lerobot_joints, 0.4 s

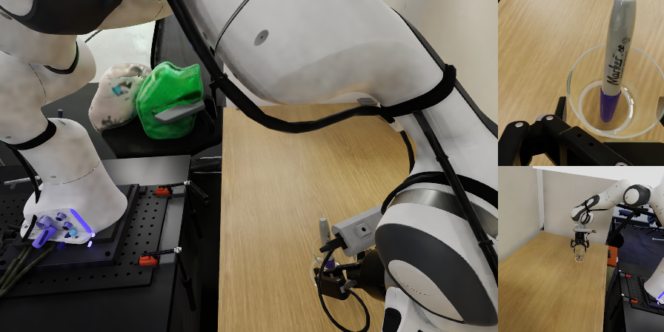R joints -30 48 -1 -87 24 100 26, 525 -201 63, -24 61 -76, 94 34 -2, 87. Camera 338 -456 529, 7 77 -63, 100 -9 -1
{"j1.pos": -30.2, "j2.pos": 48.1, "j3.pos": -1.3, "j4.pos": -86.9, "j5.pos": 24.2, "j6.pos": 99.8, "j7.pos": 26.1, "grip.pos": 99}

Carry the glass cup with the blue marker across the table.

{"j1.pos": -29.9, "j2.pos": 45.7, "j3.pos": -1.1, "j4.pos": -90.5, "j5.pos": 24.7, "j6.pos": 102.4, "j7.pos": 25.2, "grip.pos": 100}
